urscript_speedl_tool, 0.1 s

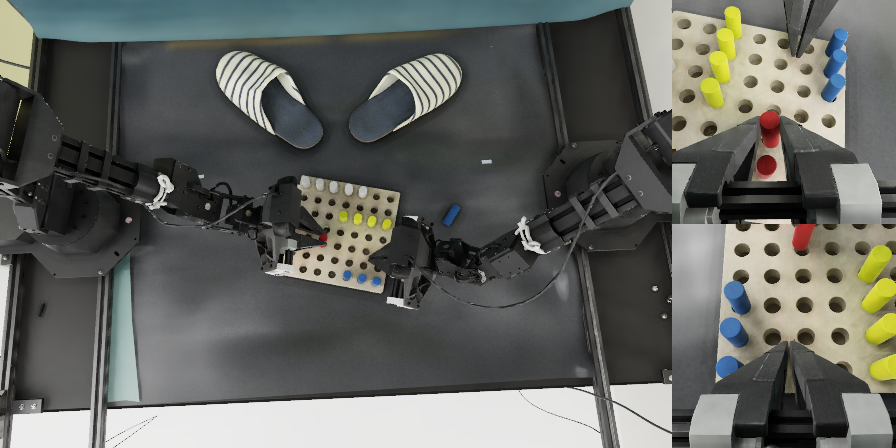R 65 846 126, -73 66 15, 20 0 98, 0. L -31 820 159, 80 59 -10, -5 -10 -99, 11. Camera 875, 0 98 22, 100 0 0

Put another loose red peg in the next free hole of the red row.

speedl(in_tool([0.000, 0.000, 0.000, 0.00, 0.00, 0.00]), a=5) # right
rq_move(255) # right
speedl(in_tool([-0.010, 0.001, 0.001, 0.00, 0.00, 0.00]), a=5) # left
rq_move(255) # left
